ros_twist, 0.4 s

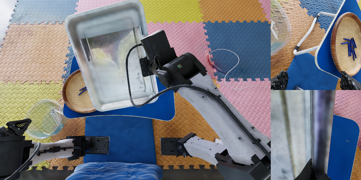R 326 -53 244, 58 15 -80, 27 -96 2, 3. L 80 464 128, 67 -21 -71, 44 -65 62, 64. Camera 42 1 736, 32 0 -95, 2 -100 0

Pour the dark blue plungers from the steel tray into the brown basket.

right_twist: {linear: {x: -0.055, y: -0.148, z: -0.186}, angular: {x: 0.22, y: 0.79, z: -0.25}}
right_gripper: {position: 0.000}
left_twist: {linear: {x: 0.000, y: 0.000, z: 0.000}, angular: {x: 0.00, y: 0.00, z: 0.00}}
left_gripper: {position: 0.064}
